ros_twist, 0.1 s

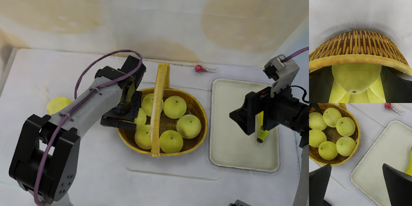R 263 -232 245, 64 51 -57, 50 -84 -19, 84. L 310 50 50, 6 3 -100, 98 -17 5, 69. Camera 3 4 864, 40 -2 -92, -1 -100 2

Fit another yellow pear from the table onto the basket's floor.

right_twist: {linear: {x: 0.000, y: 0.000, z: 0.000}, angular: {x: 0.00, y: 0.00, z: 0.00}}
right_gripper: {position: 0.085}
left_twist: {linear: {x: 0.004, y: -0.004, z: -0.008}, angular: {x: -0.02, y: -0.02, z: 0.00}}
left_gripper: {position: 0.084}
